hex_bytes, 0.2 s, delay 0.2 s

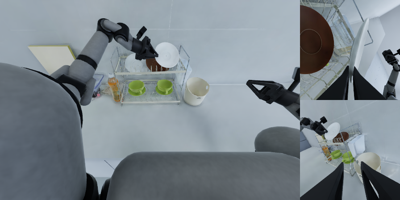R 430 278 368, -70 -6 71, 67 28 69, 30. L 29 230 539, 84 48 23, 53 -70 -47, 6. Base. Camera 563, 0 72 70, 100 0 0

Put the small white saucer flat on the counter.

800800800800800800A9870980E7907AE7C47F7FFF802800803
